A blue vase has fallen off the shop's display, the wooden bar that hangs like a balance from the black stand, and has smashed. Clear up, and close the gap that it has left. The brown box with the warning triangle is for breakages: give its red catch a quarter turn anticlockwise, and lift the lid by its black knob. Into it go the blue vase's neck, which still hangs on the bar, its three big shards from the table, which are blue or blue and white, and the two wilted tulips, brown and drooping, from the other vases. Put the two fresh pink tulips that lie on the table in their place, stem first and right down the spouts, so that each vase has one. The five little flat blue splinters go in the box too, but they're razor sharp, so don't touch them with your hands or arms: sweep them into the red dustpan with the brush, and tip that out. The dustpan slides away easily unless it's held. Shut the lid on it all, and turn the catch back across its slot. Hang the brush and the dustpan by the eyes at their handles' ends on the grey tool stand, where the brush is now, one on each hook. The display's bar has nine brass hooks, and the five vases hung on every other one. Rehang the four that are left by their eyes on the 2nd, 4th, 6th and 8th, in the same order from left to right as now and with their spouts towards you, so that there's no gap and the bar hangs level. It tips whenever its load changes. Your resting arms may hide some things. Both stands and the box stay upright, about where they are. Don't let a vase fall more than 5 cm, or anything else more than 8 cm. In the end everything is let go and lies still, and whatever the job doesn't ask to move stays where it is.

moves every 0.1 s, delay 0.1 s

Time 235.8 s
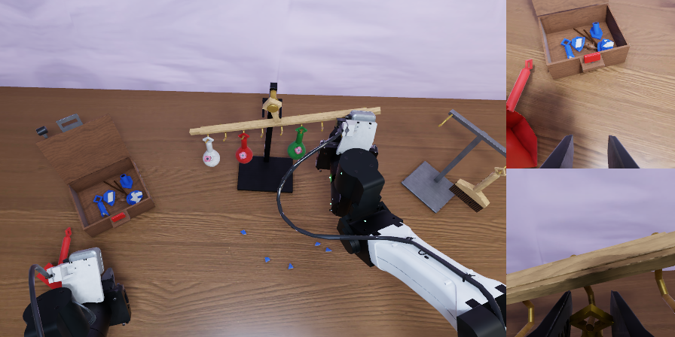C561 R550651360512514598599498488024 L439668290484562576598501520025

R501509506
R499510504500499500500
R498509502502498501500
R497507500502497501500
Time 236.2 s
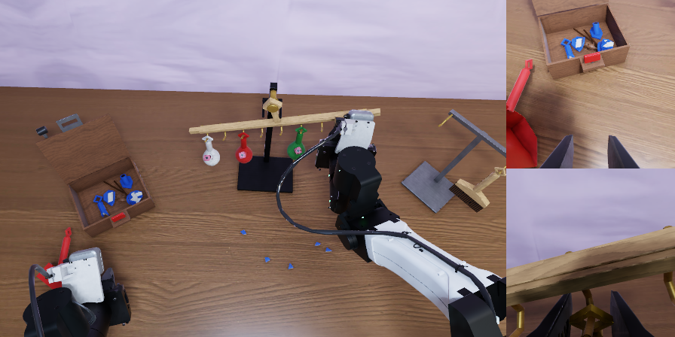C561 R551653362513514598599498487024 L439668290484562576598501520025

R496509498
R495512497
R494516496
R494517495
